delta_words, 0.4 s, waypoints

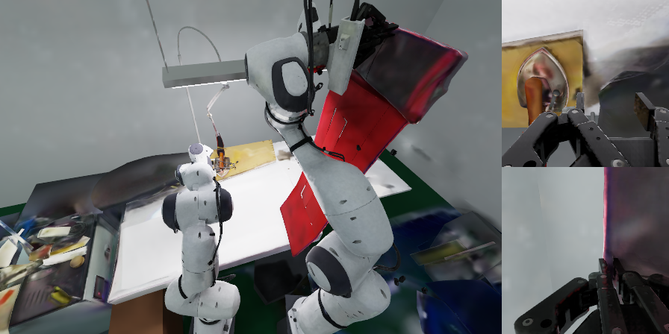R 321 111 532, 96 -18 23, 16 98 7, 9. L -292 938 836, -12 90 42, -97 0 -26, 56. Camera 1908, 1 74 67, 100 -2 0

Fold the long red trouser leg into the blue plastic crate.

R left 35 up 28 near 51 tipright 1 close 9 L tipaway 0 close 1
